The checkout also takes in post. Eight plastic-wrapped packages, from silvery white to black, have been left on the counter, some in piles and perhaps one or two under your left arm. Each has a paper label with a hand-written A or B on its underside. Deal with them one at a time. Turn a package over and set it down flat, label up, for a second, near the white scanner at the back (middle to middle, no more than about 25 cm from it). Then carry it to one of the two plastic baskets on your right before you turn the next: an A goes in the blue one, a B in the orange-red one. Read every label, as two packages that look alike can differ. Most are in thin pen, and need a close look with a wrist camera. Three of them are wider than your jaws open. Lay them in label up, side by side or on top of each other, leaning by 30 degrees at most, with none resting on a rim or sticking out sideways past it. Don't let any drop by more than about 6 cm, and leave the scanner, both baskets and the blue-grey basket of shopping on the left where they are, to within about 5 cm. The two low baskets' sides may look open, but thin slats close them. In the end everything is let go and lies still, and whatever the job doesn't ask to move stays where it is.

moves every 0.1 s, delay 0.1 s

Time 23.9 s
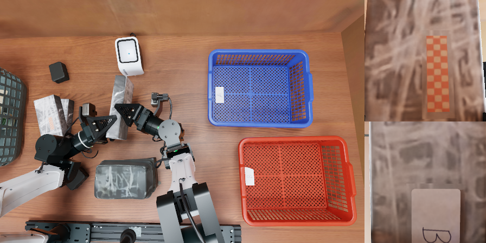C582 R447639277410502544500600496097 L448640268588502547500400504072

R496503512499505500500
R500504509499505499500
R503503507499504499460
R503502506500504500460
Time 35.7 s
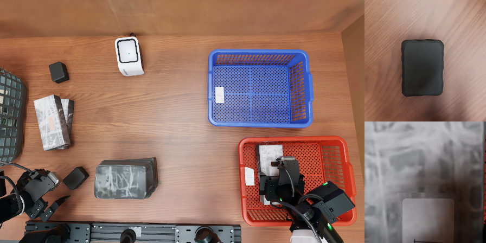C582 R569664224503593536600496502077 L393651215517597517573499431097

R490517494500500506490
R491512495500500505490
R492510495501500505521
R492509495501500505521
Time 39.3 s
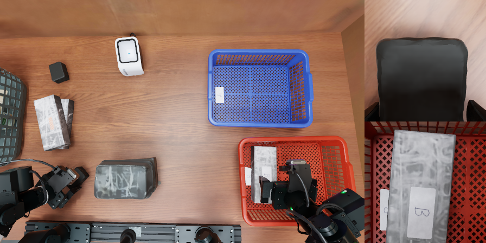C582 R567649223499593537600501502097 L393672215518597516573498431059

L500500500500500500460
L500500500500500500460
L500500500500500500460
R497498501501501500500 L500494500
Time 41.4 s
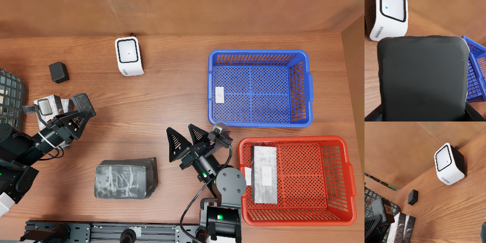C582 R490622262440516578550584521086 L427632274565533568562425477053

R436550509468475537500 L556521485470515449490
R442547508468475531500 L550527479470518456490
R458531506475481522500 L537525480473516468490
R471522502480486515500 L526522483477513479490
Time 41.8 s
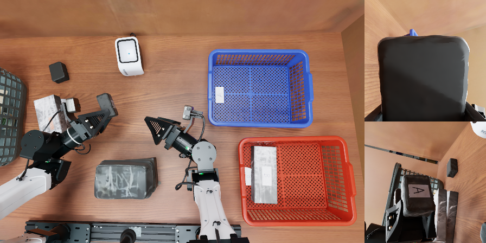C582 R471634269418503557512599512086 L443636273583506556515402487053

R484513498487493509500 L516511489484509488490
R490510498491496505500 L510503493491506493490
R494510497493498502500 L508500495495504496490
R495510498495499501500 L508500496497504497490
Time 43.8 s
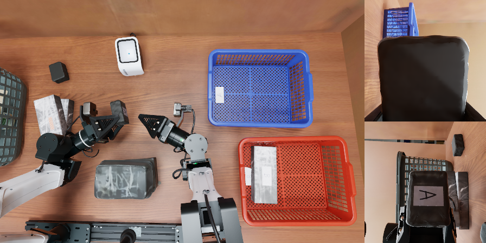C582 R465639269412501548500600498086 L448640269588502547501400504053

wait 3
R496500502
R492500504
R482500511502500501500
R475498517503501501500
R471497520503501502500
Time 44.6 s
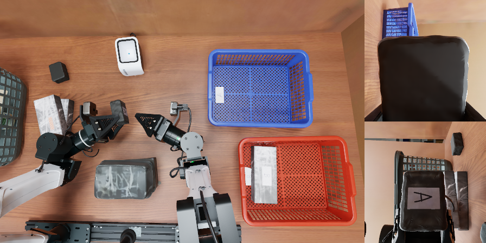C582 R461640270412501547500600498086 L448639269588502547501400503053

R471495521503502502500
R474495520502502502500
R476495519
R482495515
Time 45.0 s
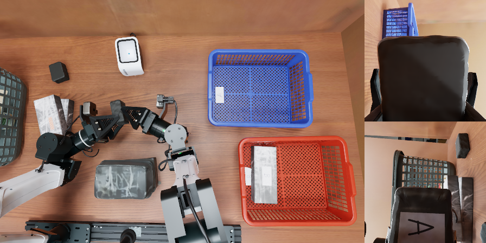C582 R451640276411499546500600502086 L448639269588502547501400503053

R487496512
R493496509
R497497506
R499497504499501501460
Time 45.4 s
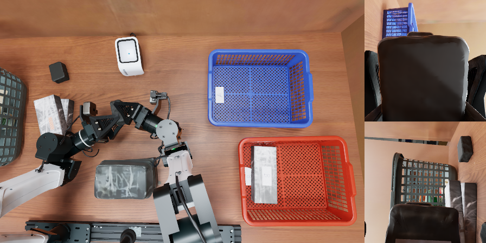C582 R446640279412499547500600502086 L448639269588502547501400503053

R499497503499501501460
R499496503499500501460
R499496503500500501460
R499496502500500501460
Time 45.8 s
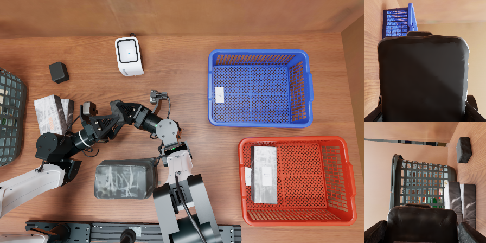C582 R446640279412500548500600501053 L448639269588502547501400503053

R500496502500500501460
R500496501
R500496501
R500497501
R500497501
R500497501
R500497501
R500497501
R500497501 L501501498
R500497500 L501501498500501500534
R500497500 L501501498500501500534
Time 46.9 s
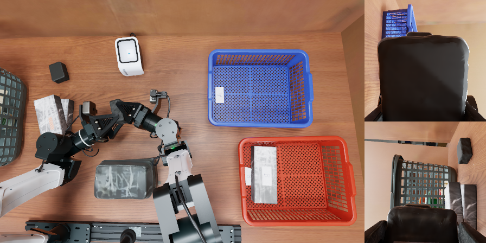C582 R446640280412499548500600501053 L448639269588502548501400503056

L500501498500501500526
R501502498
R501503497
R501502497
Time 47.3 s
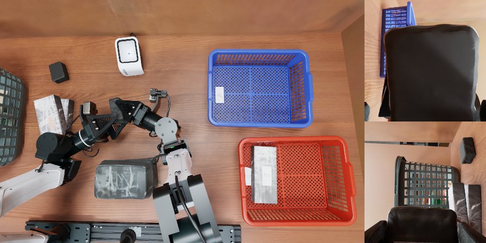C582 R446639281412498548498600499053 L449639269588502547501400502085

R501503497
R501503497 L493501497
R501503497 L487501493
R502504498501500496490 L474501487499498500500
R503506499501501494490 L462498485
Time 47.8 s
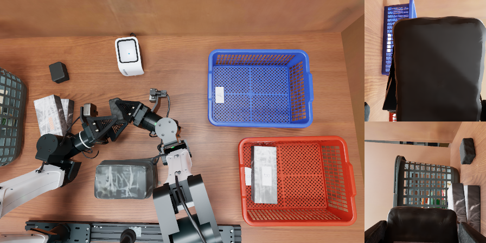C582 R446639281412498548499600501053 L448640267589502546501400503085

R506508501504501485490 L455490496502493504500
R510506503508501477490 L454483507506489508500
R515502506516501467490 L449480525508482518500
R518498512523499460490 L442483539509476526500
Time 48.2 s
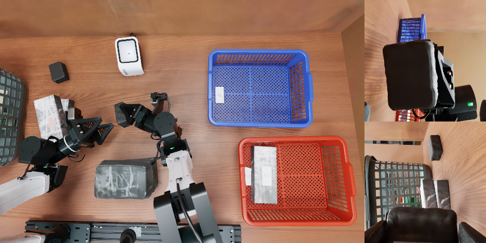C582 R447650278414521546519598491053 L434643267584511553506401511085

R520496520528498455490 L433480555512473536500
R521495525531497451490 L425476567513473544500
R522498526531497449490 L420479569510476551500
R521501525529497448490 L418482568506480555500
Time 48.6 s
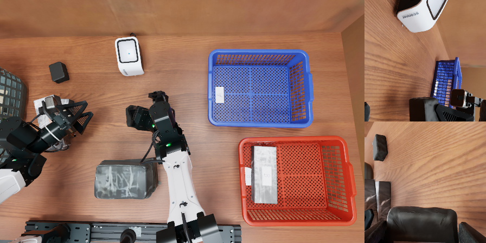C582 R454657279432556547564577500053 L416645281562539568535409521085

R521502525525497450490 L417488566501485557500
R523501525522499451490 L416500563494489558500
R522501524519501458490 L416509558488494557500
R521505521516502463490 L417508555485497556500
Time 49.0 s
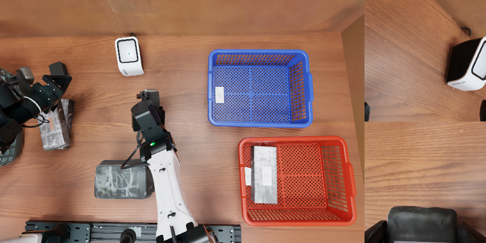C582 R459661282463574556592535516053 L396645301527568568574441531085

R518513517510503472490 L425505547485500549500
R515518513506503478490 L433503540486502543500
R510520510504502486490 L448499526491501531500
R505519509503502492490 L461495516496500522500
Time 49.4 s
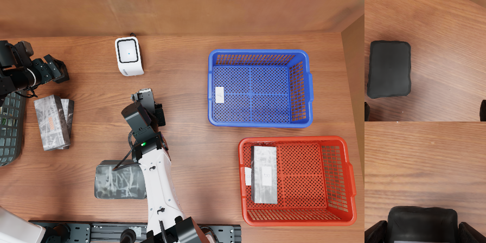C582 R464665285484576563598506517053 L380651317495585553593485533085

R503516506502502496490 L473492506498499514500
R502517502499501497490 L480490503500498509500
R502515499 L484492502501497506500
R502513499 L486494501500497504500
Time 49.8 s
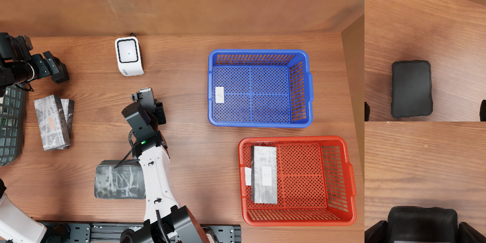C582 R464668287488574566599501517053 L375651320485585551595497531085

R501510499499501499533 L487494501500497503500
R501510499499501499533 L487494501501497503500
R502511498498501499526 L489496500501497502500
R502512498497501498500 L492497500
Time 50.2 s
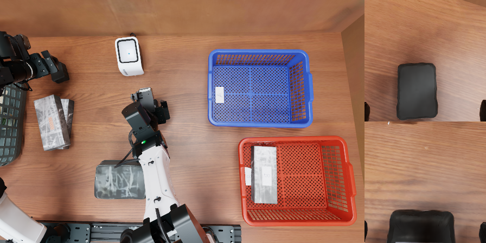C582 R464668288488574567599501517085 L373651320483584551595499532085

R501511499497501499500 L496498500
R500507501 L499498501
R498503503
R497501505
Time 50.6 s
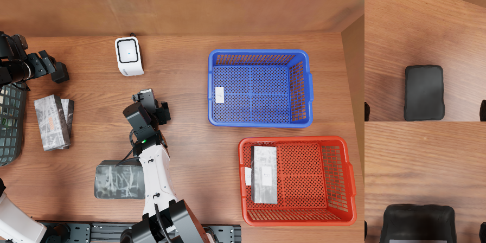C582 R465671287489575565599500517085 L371650320481584551594500534085

R497499505
R497497506
R496495507
R496495507
